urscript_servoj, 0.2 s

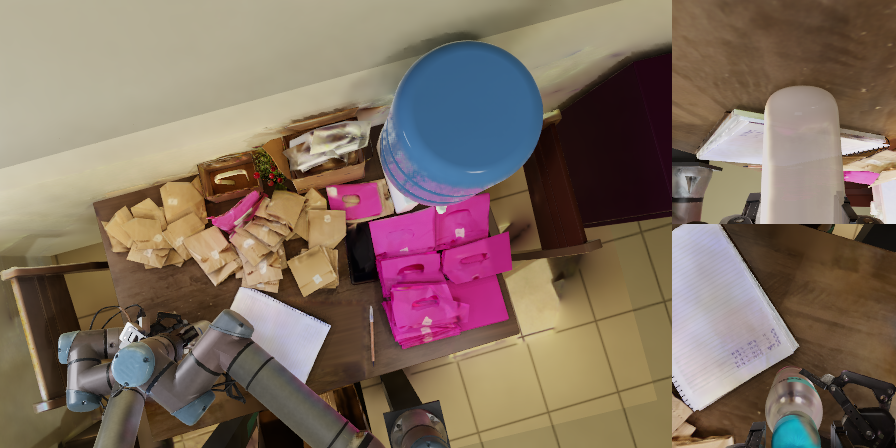R joints 129 -67 77 -100 -89 20, 419 207 224, 0 1 -100, -34 94 1, 46. L joints 91 -67 125 -120 -157 120, 418 210 87, -16 -93 -34, 99 -17 0, 51. Camera 518 -209 1534, 7 -1 -100, -23 -97 -1
servoj([2.2579, -1.1683, 1.3448, -1.7403, -1.5598, 0.3473]) # right
rq_move(120) # right
servoj([1.5957, -1.1672, 2.1755, -2.0946, -2.7375, 2.0997]) # left
rq_move(106) # left

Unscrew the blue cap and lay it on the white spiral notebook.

servoj([2.2575, -1.1657, 1.3621, -1.7589, -1.5609, 0.3468]) # right
rq_move(237) # right
rq_move(222) # left
